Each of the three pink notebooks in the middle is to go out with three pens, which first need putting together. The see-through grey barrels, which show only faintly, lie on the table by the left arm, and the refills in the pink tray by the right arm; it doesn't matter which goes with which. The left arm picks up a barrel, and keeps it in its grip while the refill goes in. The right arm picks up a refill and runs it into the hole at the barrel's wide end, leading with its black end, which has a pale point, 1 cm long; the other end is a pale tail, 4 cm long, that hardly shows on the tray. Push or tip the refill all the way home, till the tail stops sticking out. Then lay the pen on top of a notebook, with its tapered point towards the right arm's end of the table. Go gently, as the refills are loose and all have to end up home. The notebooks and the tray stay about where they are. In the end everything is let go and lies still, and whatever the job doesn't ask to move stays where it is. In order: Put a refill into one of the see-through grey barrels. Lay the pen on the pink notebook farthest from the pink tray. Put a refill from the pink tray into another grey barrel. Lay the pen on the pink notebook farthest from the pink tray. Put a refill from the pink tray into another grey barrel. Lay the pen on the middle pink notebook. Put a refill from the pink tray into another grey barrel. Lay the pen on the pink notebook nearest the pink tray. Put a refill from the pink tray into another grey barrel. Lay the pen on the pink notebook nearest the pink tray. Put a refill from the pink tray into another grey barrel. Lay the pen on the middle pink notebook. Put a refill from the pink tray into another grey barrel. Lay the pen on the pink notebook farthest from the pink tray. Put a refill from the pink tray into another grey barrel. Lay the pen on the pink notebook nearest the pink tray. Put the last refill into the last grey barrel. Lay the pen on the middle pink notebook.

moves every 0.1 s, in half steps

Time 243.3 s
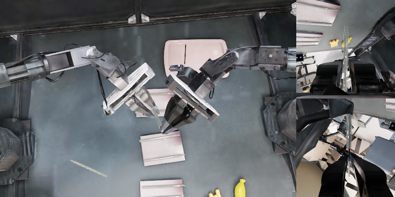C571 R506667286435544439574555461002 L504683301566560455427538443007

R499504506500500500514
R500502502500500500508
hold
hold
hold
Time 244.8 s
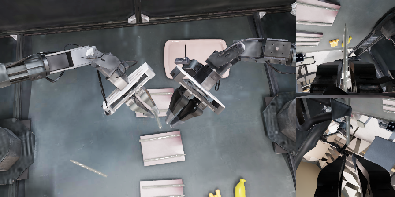C571 R509666291435544438574555461009 L504683301566560455427538443007

R515486510
R513488508
R508492505
R504494502
R502494500
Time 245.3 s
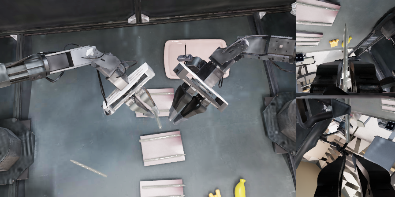C571 R511665292435544438574555461009 L504683301566560455427538443007

R502494500
R502496500
R502496500
hold
hold
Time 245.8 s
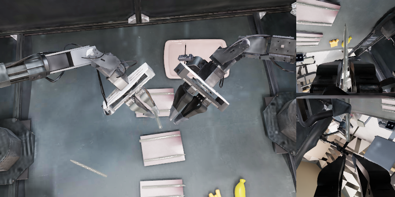C571 R511664292435544438574555461009 L504683301566560455427538443007

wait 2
R501502510504500496500 L500500502506504501494
R504500519509500493500 L500500500512508501494
R507496543520500484500 L500498504524514503494
R509494563529498477500 L504496504532520504494
R513496578531496477500 L503498506532522506494
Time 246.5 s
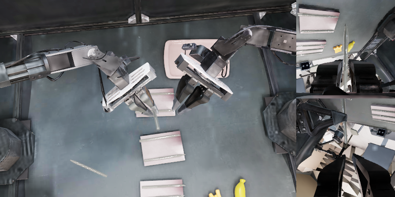C571 R514665299441558444581549467009 L503683302561568458421543455007

R513502584527496479500 L505504509530520505494
R513502584524498481500 L505508509525518507494
R513510584522498480500 L505512511525518507494
R513518582522498480500 L505514511523520507494
R513524582522498480500 L505518513523520507494
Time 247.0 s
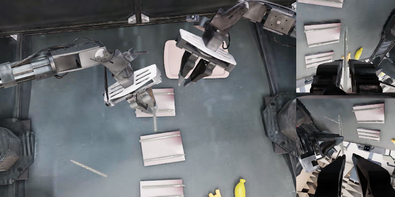C571 R518668317453576455588540476009 L503685304551578464414545474007

R508516557515498488500 L505512509518516504494
R506524555515498490500 L505512509518516504494
R507532561517498488500 L505518511520518504494
R510540570518498484500 L507520513522522504494
R506528555513498489500 L505516509516516504494
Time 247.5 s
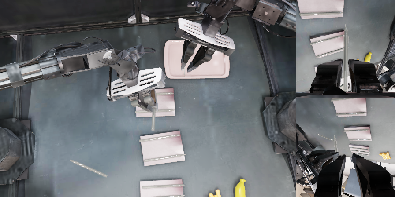C571 R521676330463585463593532480009 L502689306544584469410543490007

R504532551513498489500 L505516509516516504494
R506542555515496490500 L507518513519518506494
R509550563517496488500 L507522513521522506494
R504536551513498491500 L507516509516518504494
R504536551513498491500 L505516511515518506494
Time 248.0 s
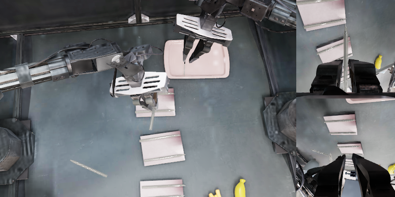C571 R524685340472591471596525484009 L502693309537589474408539506007

R506542555515498490500 L505518513517520506494
R509552565518498486500 L504520515519522508494
R504534551515498492500 L505514511515516506494
R503538547515498490500 L505516509515518506494
R504548551517496488500 L507518511515522508494
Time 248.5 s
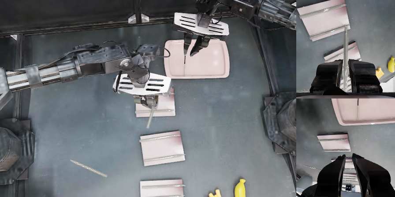C571 R526696350481596479598516487009 L502698311528594480408532521007

R506556559520496486500 L506522515517524508494
R503540545513496489500 L507514513513518506494
R502544540515496488500 L505514511513518506494
R502556540520496486500 L505516513515522508494
R503566543522496482500 L505520513517524510494
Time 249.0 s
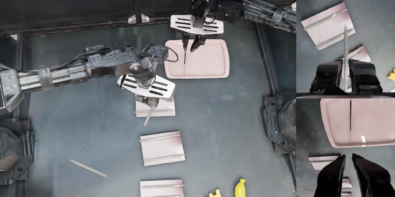C571 R529708360492599490599507490009 L502702313519597485410523537007

R501548524515498488500 L507514509513518508494
R499554510511496489500 L507516513515520510494
R499568506511496489500 L506522517517526512494
R500560504511498491500 L504520517515524510494
R498552500507498495500 L504520517517528512494
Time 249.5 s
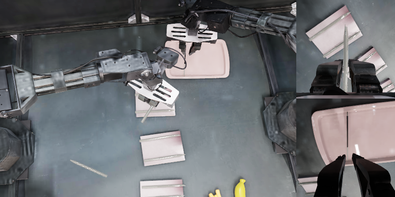C571 R529721363500600498600500491009 L502707316509599492416511553007

R498546500 L506526519518532516494
R496534498 L506530523517538514494
R496520498 L506532523511542509494
R498508498 L507530525508544503494
R498506496 L507532525504544500494
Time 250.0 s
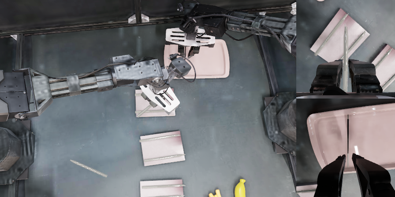C571 R529726364501600498600499491009 L502715319499600499436500577007

R498502496 L507530527504544498494
L505532529502544498494
L501530526502542498494
L499528524502542500494
R496502498 L498524518502542500494
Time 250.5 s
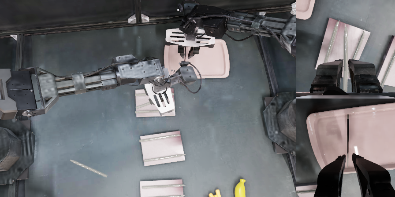C571 R529726363501600499600499491009 L503721323500600500467500594007

L498522514502544500494
L497524512502540500494
L497526510502538500494
L495528509502524500494
L495524509502510500494
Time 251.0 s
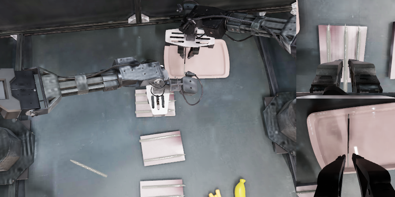C571 R529727363501600499600499491009 L503726324501600500494500600007

L497520508
L495518508502502502494
L495518508
L495520508
L497514508
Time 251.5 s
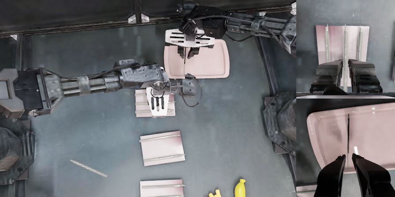C571 R529727363501600499600499492009 L503729324500600501494499600007

L497508508
L497504508
L497504508
L497504506
L495504508
L495504506
L498502504500500500514
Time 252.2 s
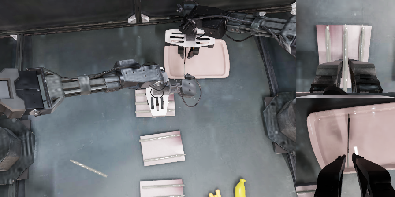C571 R529727363501600499600499492009 L503730325500600501495499600008

L500500500500500500514
L500500500500502500510
hold
hold
hold
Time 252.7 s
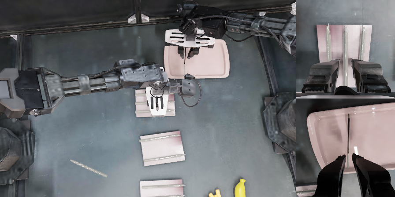C571 R529727363501600499600499492009 L503730325500600501496499600019

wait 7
R500502500 L500492500
R500508500 L500484500
R500520498500502500500 L500464500500498500500
R502532498 L502446500500496498500
R504536498 L502440496500482496500
R504536498 L503440492503470492500
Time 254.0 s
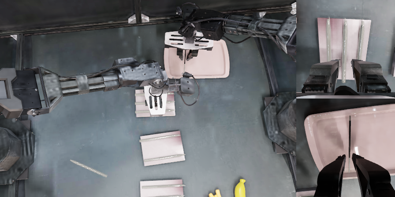C571 R528731363501600500600499491009 L500727324496600500489500599019

R504526498 L494452483503460492509
R504518496 L483468472503458494509
R502508498 L476478463503456494505
R504506498 L474480459503456494500
R504506496 L475480457502456496500
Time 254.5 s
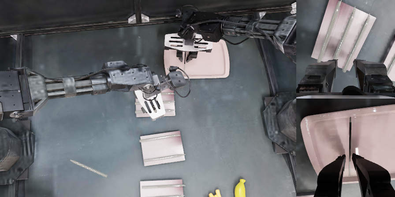C571 R528734363501600500600499491009 L495724319498600500455499589028

R504504498 L472482461500456496500
R504504498 L470484458500456496500
R504504498 L470484460502456496500
R502502498500502498490 L470486458502456496500
R502502498500502498490 L470488458500458498500
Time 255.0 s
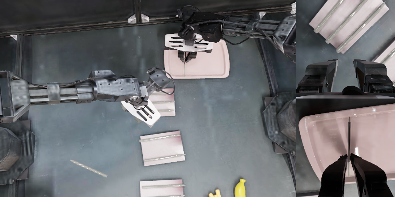C571 R529734363501600500599499490002 L488723311499600500426499567028

L470488460500458498500
L470488460502456498500
L468490460502456498500
L468492460502456496500
L468492460500456498500
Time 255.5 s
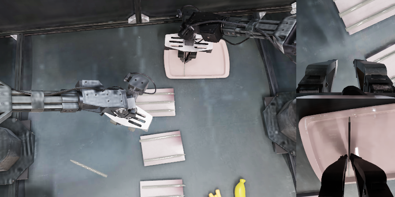C571 R529734363501600500599499490002 L481722303499600500407499536028

L468492460500456498500
L466494460500458498500
L464496460502456498500
L464496460502456500500
L464496462500458500500
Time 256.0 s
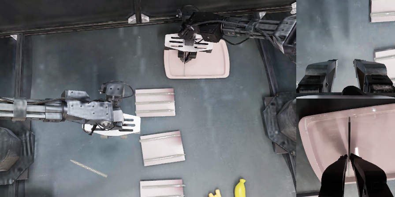C571 R529734363501600500599499490002 L473722295500600500400500499028

L466496462500458500500
L464498462500456500500
L464500460500456500500
L462500462500456502500
L462500462502458502500
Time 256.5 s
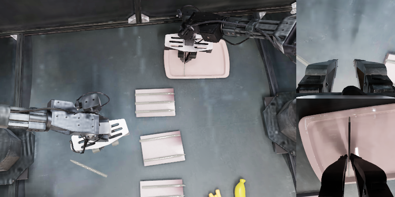C571 R529734363501600500599499490002 L466721288501600499407501463028

L462502462502458502500
L462502462500458500500
L460502461500456502500
L460504463500456502500
L460506461500458502500
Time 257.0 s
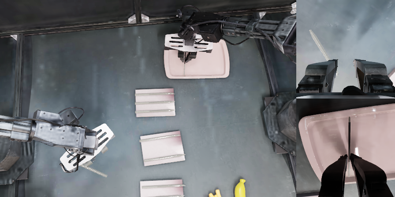C571 R529734363501600500599499490002 L459721280502600499426501433028

L471506475502474502500
L474508477502476504500
L474510479502474504500
L474510477500476502500
L480510484500486502500
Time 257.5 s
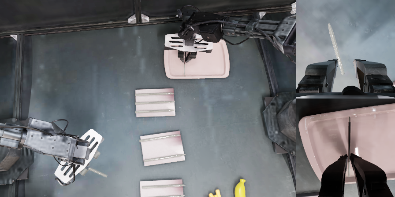C571 R529734363501600500599499490002 L455722275503600499441501419028

L483510486500484504500
L481510486500480504500
L482510484502480504500
L479512486502480504500
L483510488502486504500
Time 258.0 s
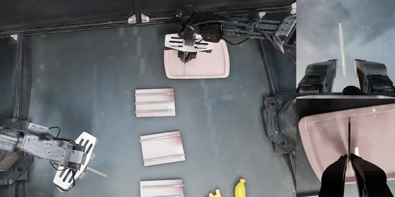C571 R529734363501600500599499490002 L452723273503600499454500411028

L487508491500488502500
L487508491500486502500
L487508494500490504500
L489508495502496504500
L490506497
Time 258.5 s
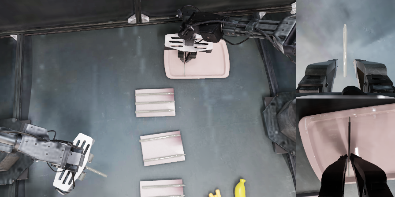C571 R529734363501600500599499490002 L451723272503600499461500408028

L490506497
L492506497
L492506497
L492506497
L494504499
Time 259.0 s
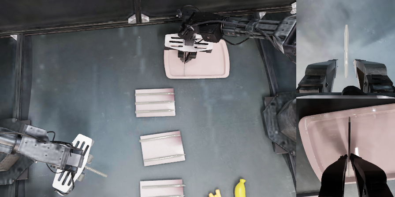C571 R529734363501600500599499490002 L451724272502600499461500408028

L496504500
hold
hold
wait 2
R500498500 L502506500
R498492502500498502498 L502512500
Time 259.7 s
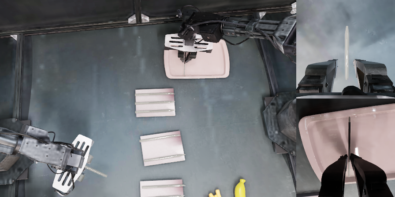C571 R529734363501600500599499490002 L450725272501600500461500408028

R494480503501498506498 L502524500
R491470505503500508498 L502534502
R487454507505500513498 L500538502
R485440508506500517498 L500540502
R483432492495500524498 L502530502
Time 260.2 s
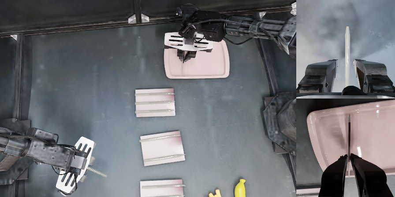C571 R527729362496600499599504490002 L450732272501600499460500408028

R483428476487502529498 L502520502
R486428462481504530498 L502510502
R489428455479506530498 L502504502
R493436457481504526498
R491436455481504524498 L500504502
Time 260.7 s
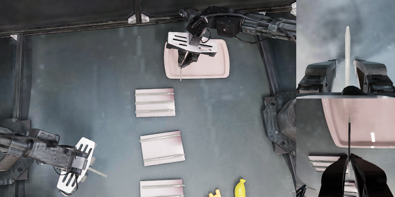C571 R523717350478596484597520488002 L450734272501600499460500408028

R491434451481504522498 L500504502
R491436453483502522498 L500504502
R489436451488502519498
R488436448492502513498
R490442449495500511498
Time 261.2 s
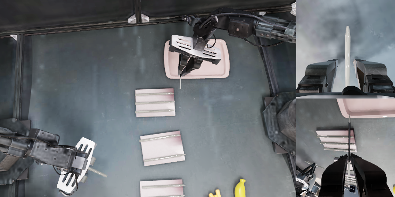C571 R521706338468591473595528484002 L450734272501600499460500408028

R494456465499500510498
R494462477501502506498 L502502502500498500472
R496466481 L502502502500498500472
R494464481 L500504504500500500485
R496468485 L502500504500498500494
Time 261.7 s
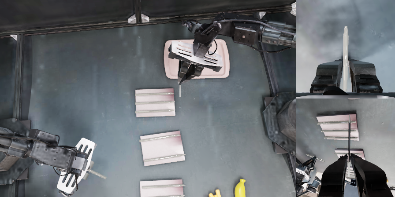C571 R520701330467590472594529483002 L450734271501600500460500408007

R495470491 L500500504500498500494
R495470493501502506498 L500500504500500500494
R496476502501502506498
R494476501504502504498
R494476499
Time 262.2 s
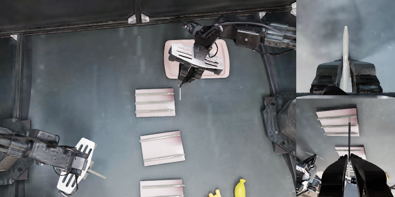C571 R520700327468590472594528483002 L450734271501600500460500408007

R492470495503500506498
R492470499503500506498 L502498504
R491474505503502506498
R493478509503502506498 L502498504
R493478511503502506498
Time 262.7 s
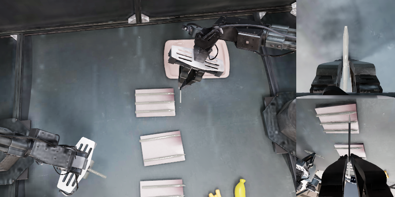C571 R520699325468590472595528483002 L450734272501600499461500408007

R493478511503502508498
R493480511503502506498
R495484509
R497490510
R497496506
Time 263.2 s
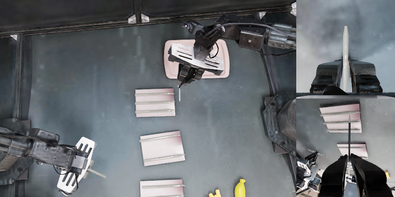C571 R519696326466590473594531483002 L450734272501600499461500408007

R499498506
hold
hold
hold
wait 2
R499496492495498506498 L504496498498500498494
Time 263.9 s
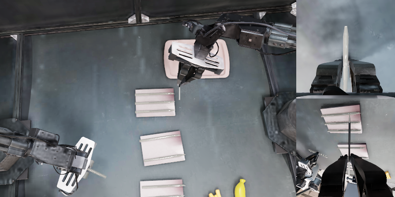C571 R519696327465590473593531483002 L450733272501600499461500408007

R498490486489500509498 L506492497498500496494
R496476465480500518498 L514478498499498492494
R496470449471500523498 L519468496497498488494
R495462435467500525498 L525462497496500483494
R494458431467500525498 L528462499494502481494
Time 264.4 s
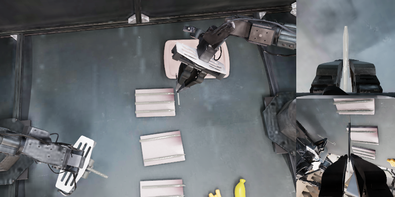C571 R517688318451577459587543476002 L453728271509600498460501408007

R495464439474500519498 L526468501496504483494
R495464437476500517498 L533466510492508481494
R494462429474498519498 L539462514488514479494
R493464433476496517498 L540464519488512479494
R494460425472496519498 L557452529489516477494
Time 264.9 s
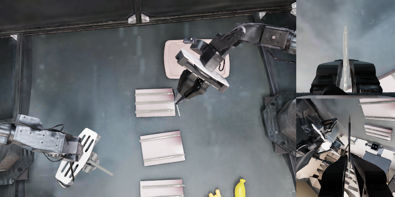C571 R515677306439559447579551467002 L459721274522597490450502413007

R491450415469498523498 L574438538487522470494
R490444406474498519498 L593424551486524464494
R491444404481498512498 L600418555484522464494
R491444404489498505498 L602414556486522462494
R491444404 L600416555486522462494
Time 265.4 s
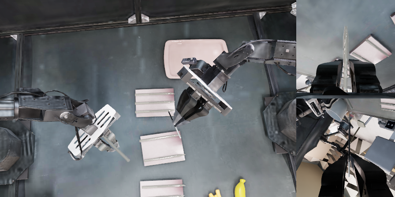C571 R512663288434544440573554459002 L477706285541588475433510427007

R489446416 L589426550490518467494
R490456430 L580434545491514471494
R490464443 L572440538493512473494
R494478463 L551458526494506481494
R495484469 L551458528494508479494
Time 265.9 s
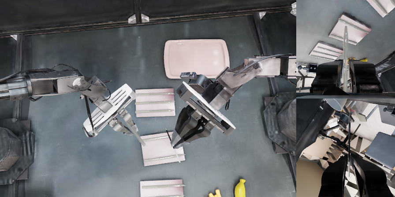C571 R511654276434544439573555459002 L490695293552578465427519434007

R493488475 L557452530497510475494
R493488473 L559448535497510473494
R495494475 L547458529496506479494
R493506487 L540464523496506479494
R494514495 L538466520498508480494
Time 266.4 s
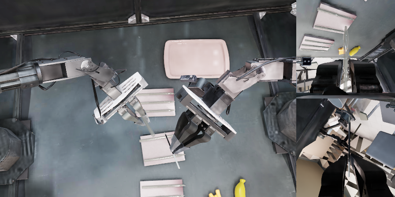C571 R510651272433543439573555460002 L498688298559569458425529440007

R494516499 L534466520498506480494
R492518501 L532468520498504482494
R494520501 L526474517498504486494
R494522503 L523476513499502488494
R493524507 L519478510501502488494
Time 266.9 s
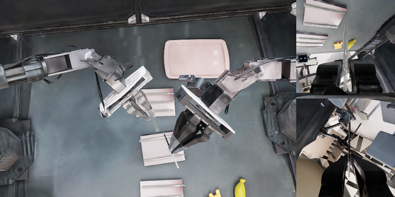C571 R509651273433542439572556460002 L501685300563563455425535444007

R495528509 L519478510501502488494
R495528508 L517482512499500492494
R497530506501498494498 L513484509499498494494
R498530504501498494498 L511484507
R498528502 L511484505
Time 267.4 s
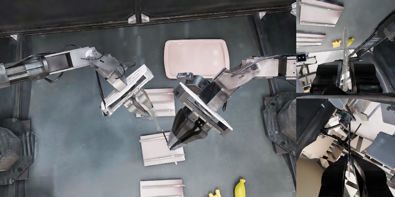C571 R509653275433543439572556460002 L502684300564561454426536444007

R498524500 L511486505
R498522498 L511486505
R498522498 L509488505
R500518498 L506494505
R500510498 L502498502
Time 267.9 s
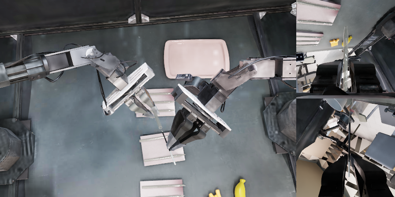C571 R508655275434544439574555460002 L504682301566560454427538444007

R500504500
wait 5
R500502502
R499504506
R499510510
R499512512
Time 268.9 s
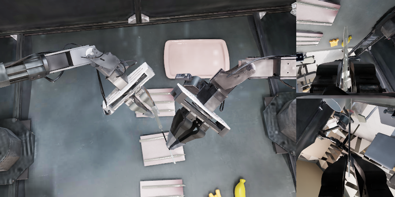C571 R508657276435544439574555461002 L504682301566560454427538443007

R499508510
R499506508
R499506506
R498502504
hold
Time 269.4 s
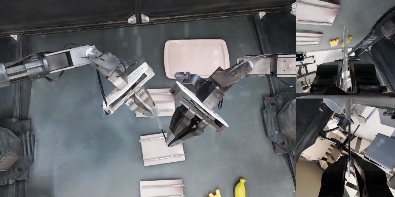C571 R508658277435544439574555461002 L504682301566560454427538443007

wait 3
R500496498
R502494496
R503490492
R503484488
R504480484
R504476484
